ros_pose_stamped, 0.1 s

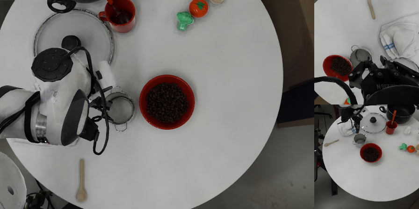R 527 -2 94, -9 -6 -99, 4 100 -7, 35. Camera 478 -192 979, 12 3 -99, 30 -95 1
pose: {position: {x: 0.5267, y: -0.0016, z: 0.0936}, orientation: {x: -0.023, y: -0.998, z: 0.033, w: 0.042}}
gripper: {position: 0.0345}

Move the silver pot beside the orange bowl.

pose: {position: {x: 0.5313, y: -0.0013, z: 0.1009}, orientation: {x: -0.044, y: -0.999, z: 0.018, w: 0.015}}
gripper: {position: 0.0341}
